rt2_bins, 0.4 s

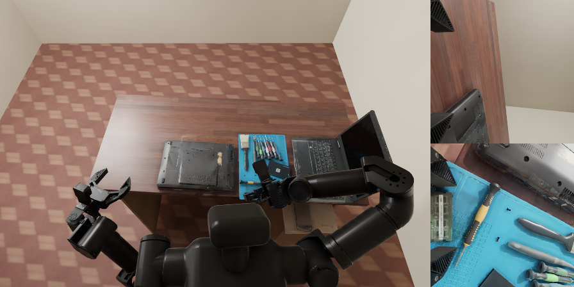R 329 -125 4, 37 14 -92, 36 -93 0, 82. L 378 438 122, 90 -36 -25, -38 -93 -1, 103. Camera -91 44 1098, 52 0 -85, -1 -100 -1

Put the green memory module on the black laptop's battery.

0 131 129 130 129 126 128 53 128 128 128 128 128 128 0
